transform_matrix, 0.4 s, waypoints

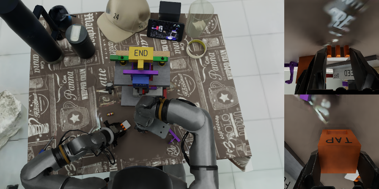R 222 11 38, 1 1 -100, -89 46 0, 44. L 209 98 15, 39 -47 -79, 77 63 0, 29. Camera 103 1 873, 27 2 -96, 1 -100 -2
right matrix: -0.462 -0.887 0.009 0.222 -0.887 0.462 0.009 0.011 -0.012 -0.004 -1.000 0.038; gripper: 0.044
left matrix: -0.499 0.774 0.391 0.209 0.612 0.633 -0.474 0.098 -0.614 0.003 -0.789 0.015; gripper: 0.029

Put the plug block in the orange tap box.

right matrix: -0.462 -0.887 0.011 0.220 -0.887 0.462 0.001 0.010 -0.006 -0.009 -1.000 0.045; gripper: 0.000
left matrix: -0.501 0.773 0.390 0.209 0.610 0.635 -0.474 0.098 -0.614 0.000 -0.789 0.023; gripper: 0.000
